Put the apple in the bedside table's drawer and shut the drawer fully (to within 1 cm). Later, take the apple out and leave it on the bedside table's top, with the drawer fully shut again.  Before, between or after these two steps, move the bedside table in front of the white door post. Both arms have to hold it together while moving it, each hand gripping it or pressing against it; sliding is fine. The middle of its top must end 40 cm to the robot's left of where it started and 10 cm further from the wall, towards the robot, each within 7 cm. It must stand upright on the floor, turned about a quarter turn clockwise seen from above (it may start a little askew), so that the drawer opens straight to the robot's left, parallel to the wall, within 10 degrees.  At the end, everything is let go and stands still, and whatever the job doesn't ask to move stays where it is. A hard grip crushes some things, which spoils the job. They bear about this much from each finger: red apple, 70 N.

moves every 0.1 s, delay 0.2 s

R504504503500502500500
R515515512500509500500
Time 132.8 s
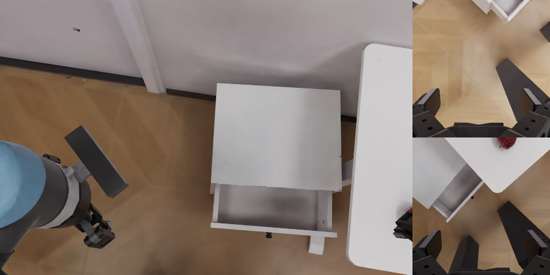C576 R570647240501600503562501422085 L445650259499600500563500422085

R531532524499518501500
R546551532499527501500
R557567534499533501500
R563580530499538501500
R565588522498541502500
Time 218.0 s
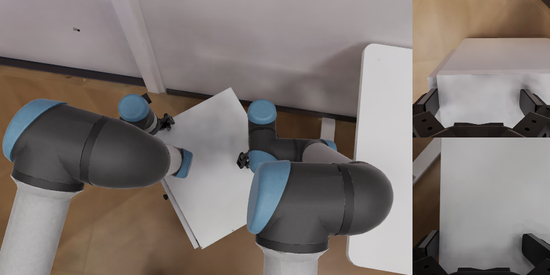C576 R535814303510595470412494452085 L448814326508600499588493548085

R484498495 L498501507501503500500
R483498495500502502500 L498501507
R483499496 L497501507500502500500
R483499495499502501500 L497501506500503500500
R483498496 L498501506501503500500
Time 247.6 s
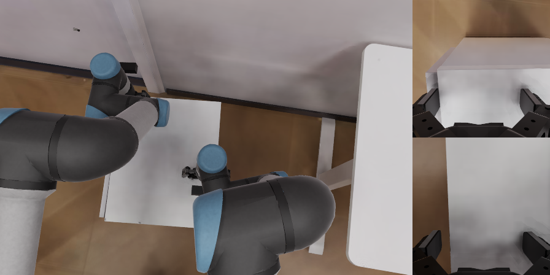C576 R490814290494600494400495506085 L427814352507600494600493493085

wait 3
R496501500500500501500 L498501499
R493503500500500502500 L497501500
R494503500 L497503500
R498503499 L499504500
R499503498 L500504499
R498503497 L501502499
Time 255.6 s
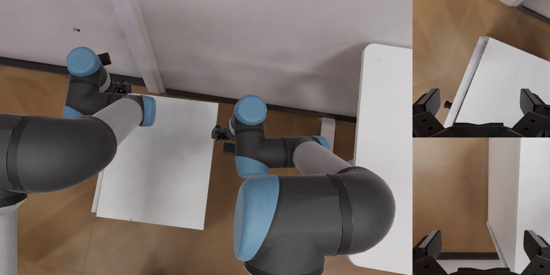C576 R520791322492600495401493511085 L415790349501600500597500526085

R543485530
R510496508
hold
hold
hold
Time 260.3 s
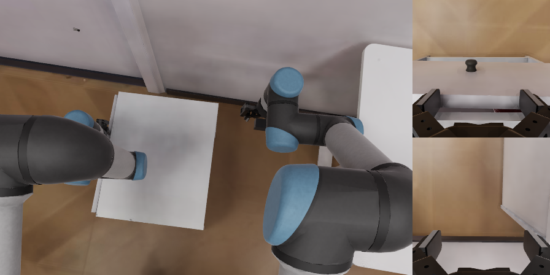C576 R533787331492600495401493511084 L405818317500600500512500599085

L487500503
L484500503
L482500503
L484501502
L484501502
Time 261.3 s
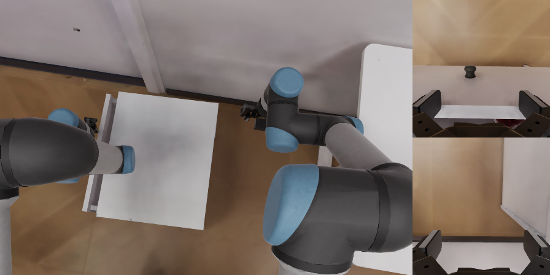C576 R533787331492600495401493511084 L394818318500600500513500599085

L491495501
L495489501
L504483500
L511480501
L513484501
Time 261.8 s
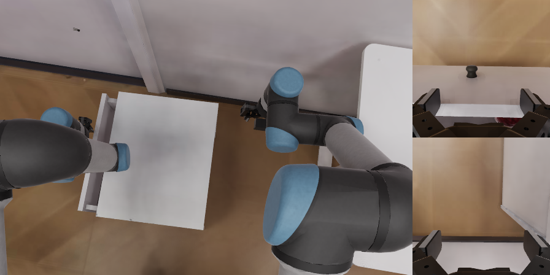C576 R533787331492600495401493511084 L391816318500600499512501599085

L510489503
L507493503
L506493503
L506493503
L506493504
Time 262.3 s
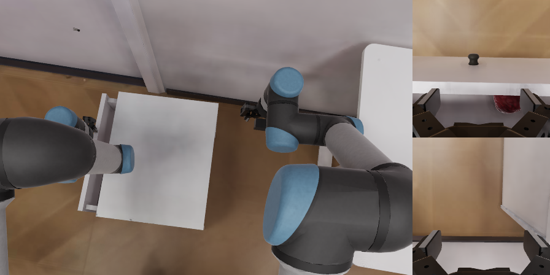C576 R533787331492600495401493511084 L396812317500600499512501599085

L505493504
L504493504
L504494504
L504494504
L503494504
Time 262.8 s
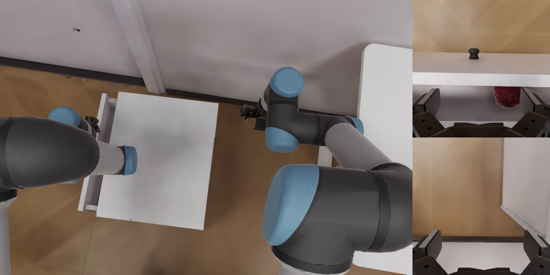C576 R533787331492600495401493511084 L398811317500600499512501599085

L503494504
L503494504
L503494504
L502494504
L502494504
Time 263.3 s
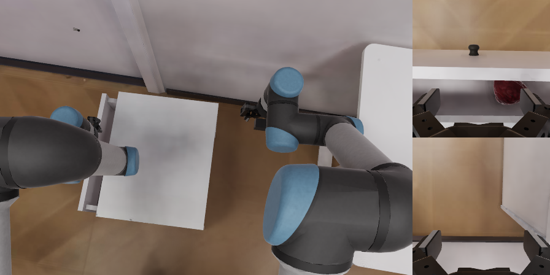C576 R533787331492600495401493511084 L400811317500600499512501599085

L502494504
L503494504
L503495504
L503495504
L502494504
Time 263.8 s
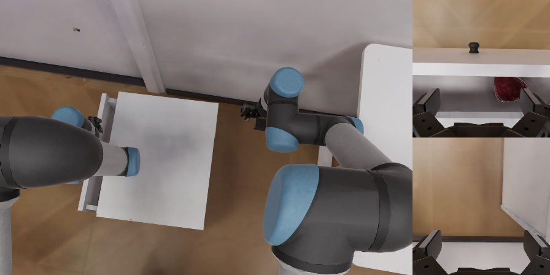C576 R533787331492600495401493511084 L401810316500600499512501599085

L502494504
L501495504
L501495504
L500495504
L500496504
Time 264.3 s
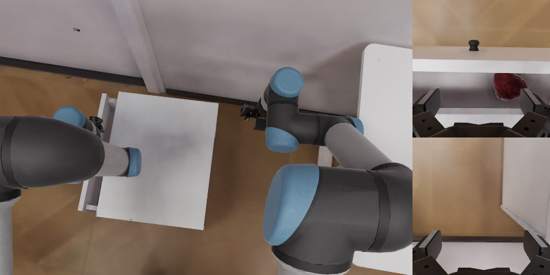C576 R533787331492600495401493511084 L402810316500600499512501599085

L500497503
L500498502
L500499502
hold
hold
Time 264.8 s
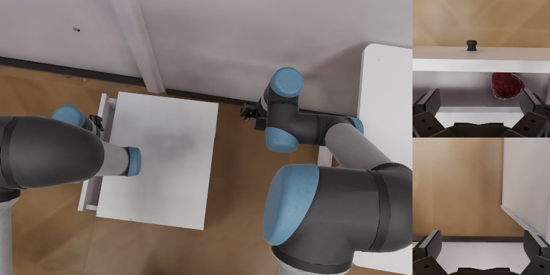C576 R533787331492600495401493511084 L402809317500600500512500599085

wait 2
L501506500
L501512500
L501517499
L501518498
L501515498
L501515498
L501516498
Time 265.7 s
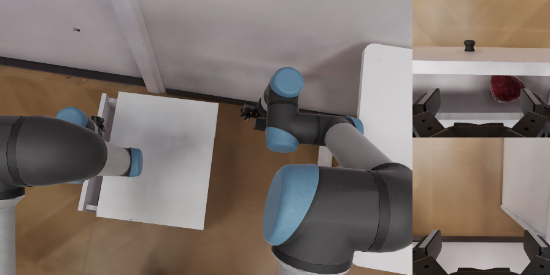C576 R533787331492600495401493511084 L402814318500600500512500599085

L500519498
L500514498
L497511498
L494509498
L491508498
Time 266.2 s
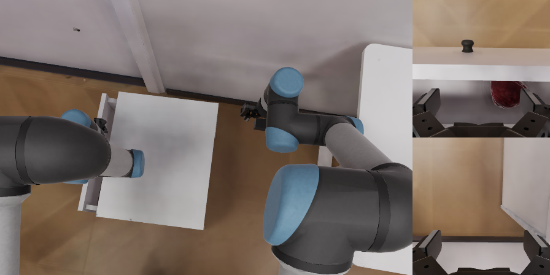C576 R533787331492600495401493511084 L402819318500600500512500599085

L490505498
L489504498
L488504498
L485504498
L483503498
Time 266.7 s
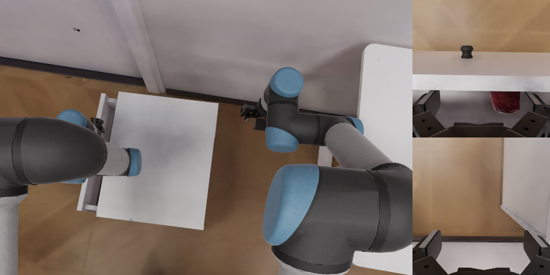C576 R533787331492600495401493511084 L399820319500600500512500599085

L482503498
L482503498
L482503498
L482504499
L482504499
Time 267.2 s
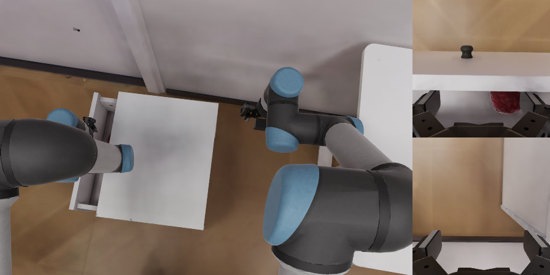C576 R533787331492600495401493511084 L392820319500600500512500599085

L487504498
L487503497
L485503497
L481503498
L481504498
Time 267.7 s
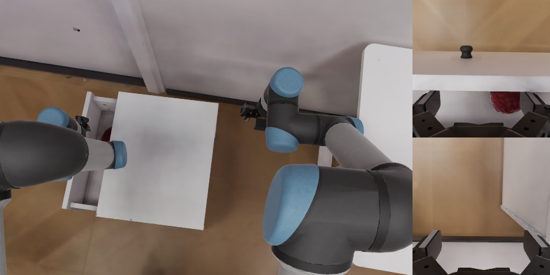C576 R533787331492600495401493511084 L386820320500600500512500599085

L487504498
L487504498
L486503498
L481503498
L481504498
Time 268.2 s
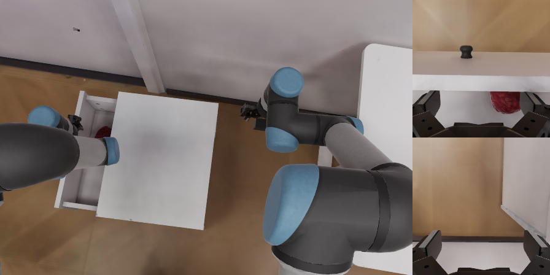C576 R533787331492600495401493511084 L379820321500600500512500599085

L487504497
L487504497
L486503497
L487503498
L490503497
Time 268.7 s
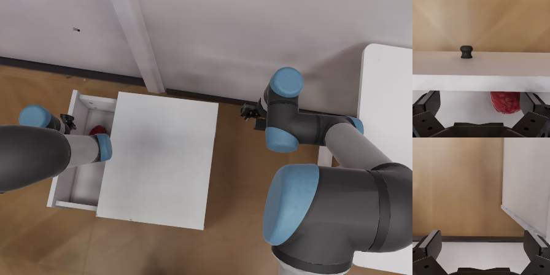C576 R533787331492600495401493511084 L374820322500600500512500599085

L490504497
L490504497
L493504497
L498489496
L501475496
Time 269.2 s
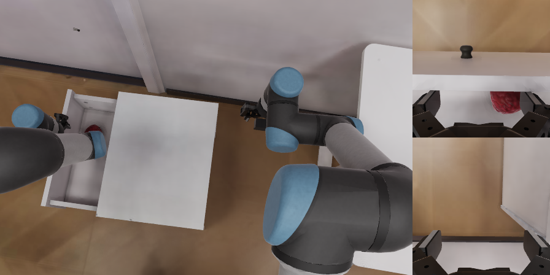C576 R533787331492600495401493511084 L370820322500600500512500599085

L509459495
L515453495
L523450494
L527451494
L528456494
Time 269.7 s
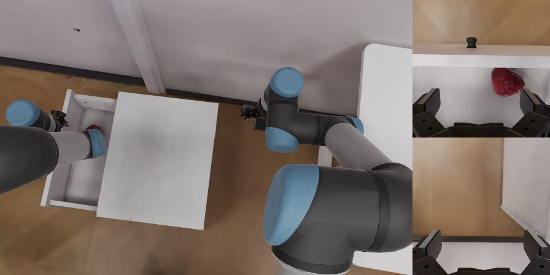C576 R533787331492600495401493511084 L374803320500600500512500599085

L526459494
L515475496
L506489498
hold
hold
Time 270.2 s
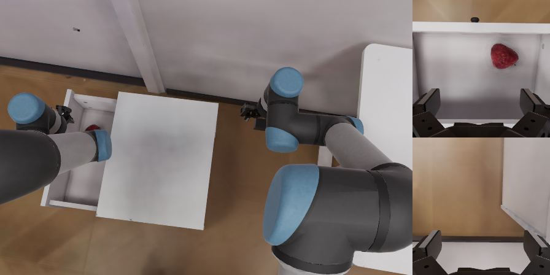C576 R533787331492600495401493511084 L384788319500600500512500599085

hold
L500510504
L500534518500500501500
L500567531500500503500
L501592537500500504500
L503602531500500505500
L504593520500500504500
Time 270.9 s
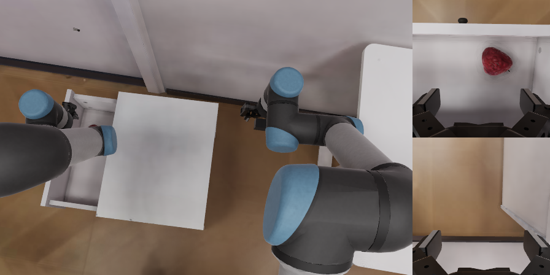C576 R533787331492600495401493511084 L384808328497600500512500599085

L504566509
L503532502
L502510499
L501503497
L501503497
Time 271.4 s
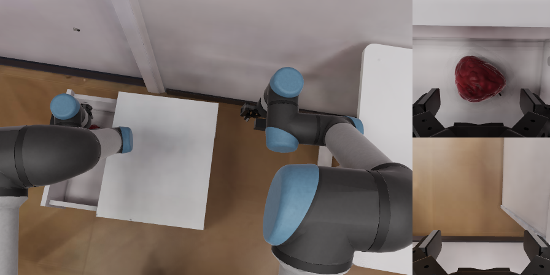C576 R533787331492600495401493511084 L385833335493600501512500599085

L500502498
L500502498
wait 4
L497505501501500505500
L494511502501500509500
L494511503501500509500
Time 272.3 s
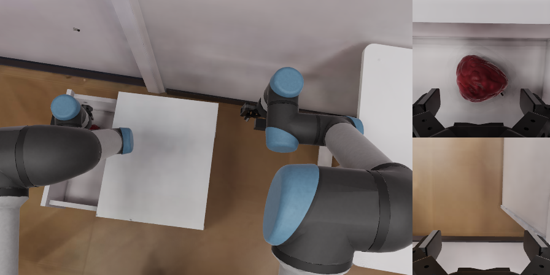C576 R533787331492600495401493511084 L385834334492600501512500599085

L497511502501500504500
L500512502
L501516501
L500516501
L500516501
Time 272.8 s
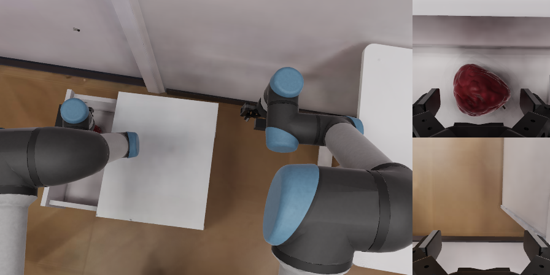C576 R533787331492600495401493511084 L383840334485599502512500599085

L500514502
L500512502
L500511501
L500509501
L500506501
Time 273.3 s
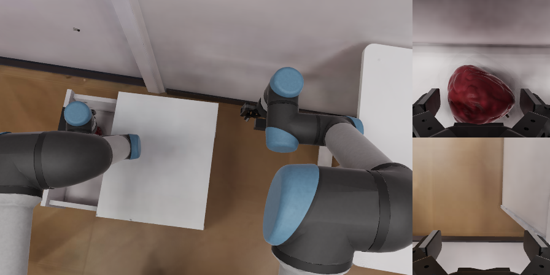C576 R533787331492600495401493511084 L383846334485599502512500599085

L500502501500500500460
L500501501500500500460
L500500501500500500460
L500500501500500500460
L500500501500500500460
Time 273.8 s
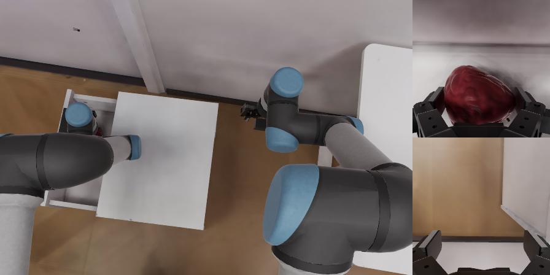C576 R533787331492600495401493511084 L383848334485599502512500599071

L500500501500500500460
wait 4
L501483500
L502467500
L503447502
L504439504
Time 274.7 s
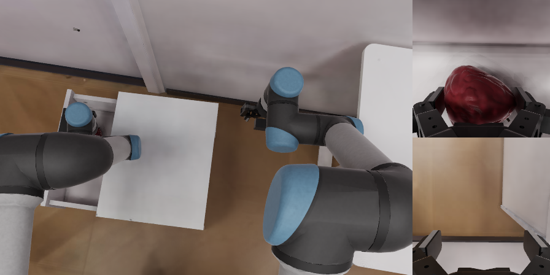C576 R533787331492600495401493511084 L383843333485599502512500599071

L504433505
L504433505
L506433502
L509434499
L514436492
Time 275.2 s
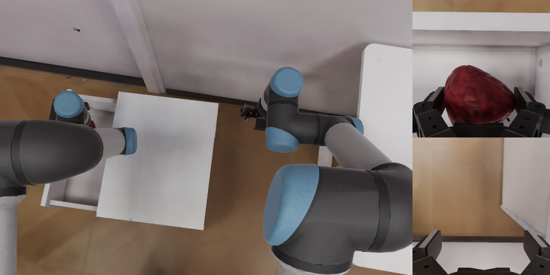C576 R533787331492600495401493511084 L385816333485599501512500599071

L517439487
L519444483
L518448484
L511467491
L505483499
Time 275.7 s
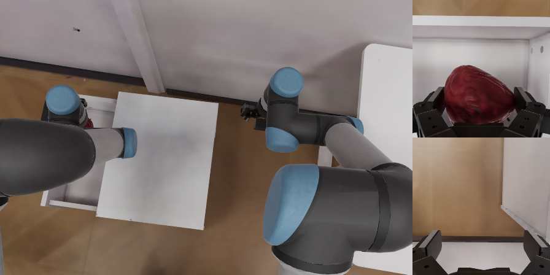C576 R533787331492600495401493511084 L392792326485599501512501599071

L500496504
L500496503
L500496503
L500496503
L500497502
L500498502
